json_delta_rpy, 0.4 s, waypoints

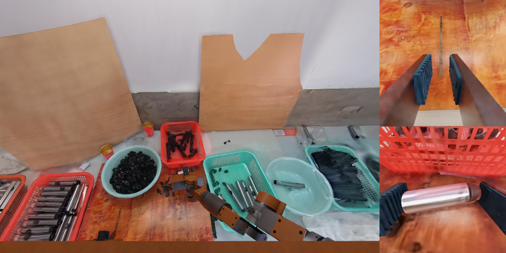R 566 36 35, 75 15 -64, 19 -98 0, 78. L 249 347 67, 64 2 -76, 4 -100 0, 19. Base. Camera 58 1 946, 69 0 -73, 0 -100 -1

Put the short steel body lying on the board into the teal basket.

{"right": {"position": {"x": -39.3, "y": -5.6, "z": 38.1}, "rotation": {"roll": -0.3, "pitch": 0.1, "yaw": 0.2}, "grip": 0.75}, "left": {"position": {"x": 39.1, "y": -61.5, "z": 7.0}, "rotation": {"roll": 0.7, "pitch": 3.5, "yaw": -10.0}, "grip": 0.35}, "base": {"forward": 0.0, "left": 0.0, "turn_left": 0.2}}
